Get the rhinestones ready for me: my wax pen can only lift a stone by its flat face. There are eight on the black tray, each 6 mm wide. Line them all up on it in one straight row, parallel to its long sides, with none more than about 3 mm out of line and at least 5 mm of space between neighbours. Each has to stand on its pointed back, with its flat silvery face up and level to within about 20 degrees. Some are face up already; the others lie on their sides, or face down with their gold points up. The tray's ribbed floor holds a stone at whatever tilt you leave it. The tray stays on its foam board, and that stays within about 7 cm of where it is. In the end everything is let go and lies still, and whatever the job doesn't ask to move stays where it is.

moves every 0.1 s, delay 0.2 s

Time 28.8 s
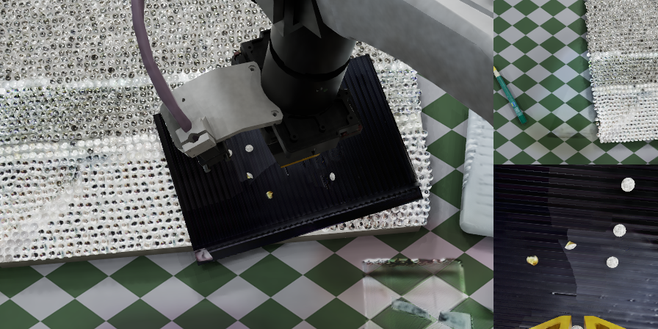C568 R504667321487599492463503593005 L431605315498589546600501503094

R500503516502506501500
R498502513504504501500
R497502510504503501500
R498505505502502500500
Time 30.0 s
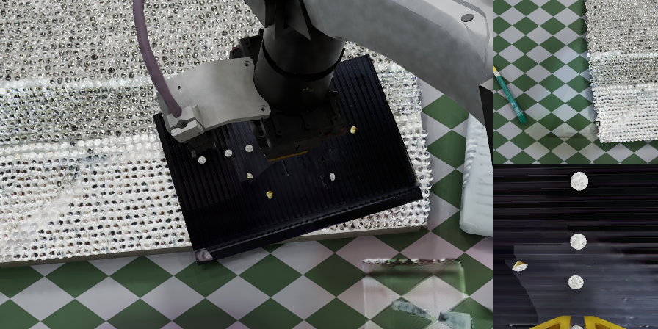C568 R502673324487599494470502595005 L431605315498589546600501503094

R501500502
R501500502
R501500502
R502500502
R502500501
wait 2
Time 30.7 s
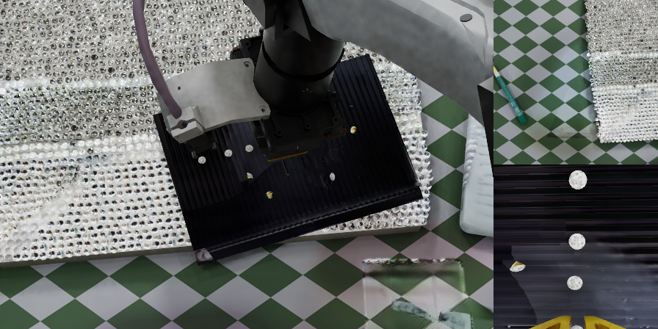C568 R502673324487599494470501595005 L431605315498589546600501503094

hold
hold
R500500500500500501525
R500500500500500501525
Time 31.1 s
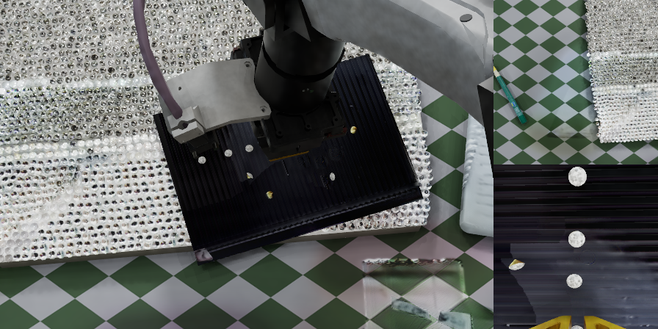C568 R502674324487599495470501595010 L431605315498589546600501503094

R500499500500500500514
hold
hold
hold
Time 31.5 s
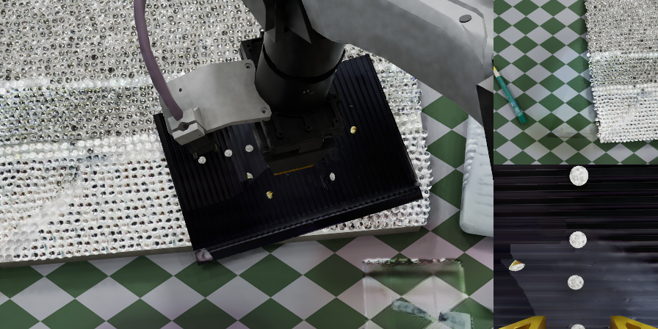C568 R503674324487599495470501595029 L431605315498589546600501503094

R499494502
R498489504
R496480508
R494472511502501501500
R499475513503507501500
R506481511503512500500
R515485508502518498491
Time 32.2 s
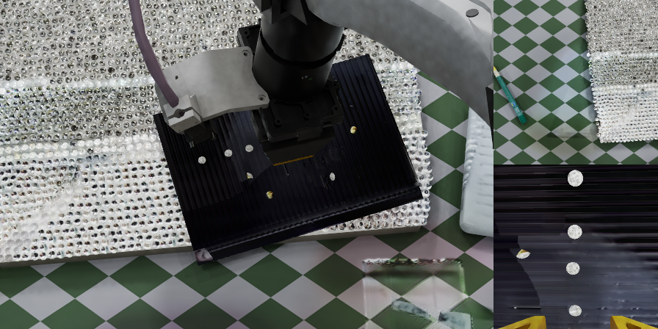C568 R502669325488599494472502596029 L431605315498589546600501503094

R522485509503523498491
R528485509503526497494
R531486506503528497500
R531488504502528496500
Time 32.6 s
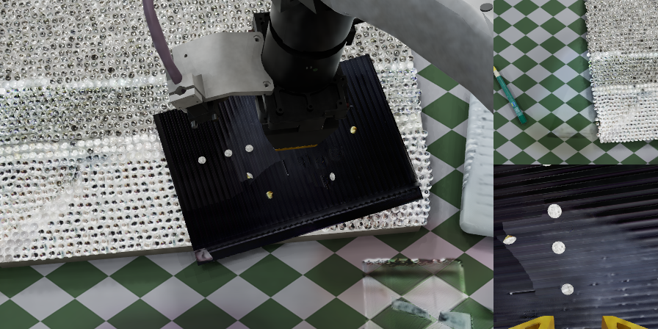C568 R507668326490599496489503599020 L431605315498589546600501503094

R531490503502528496500
R530491504502528496500
R530491504503528496500
R526495504503527496500
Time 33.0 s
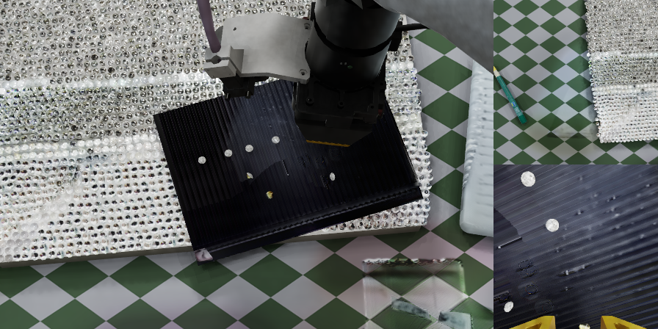C568 R517667326495600497519504598020 L431605315498589546600501503094

R522498504503525497500
R515497504503518498500
R507498503503513499500
R501498503503509500500
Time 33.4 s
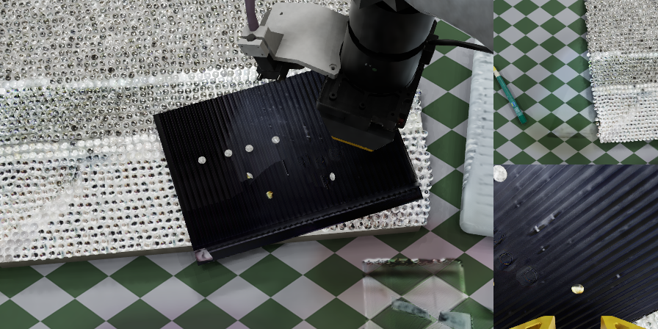C568 R522669326498600497538503592020 L431605315498589546600501503094

R499500501503507500500
R499500501502506499500
R498501500502504499500
R496502500502502500500
